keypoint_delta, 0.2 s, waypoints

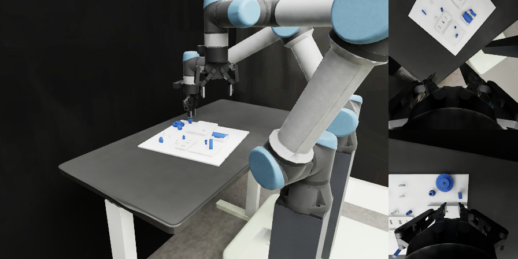R -15 453 1383, 0 100 0, 47 0 88, 32. L 74 239 931, 3 100 -3, 98 -2 22, 85. Camera 527, 0 37 93, 100 0 0

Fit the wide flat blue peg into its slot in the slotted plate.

R497505512500500496501500505 L500500500
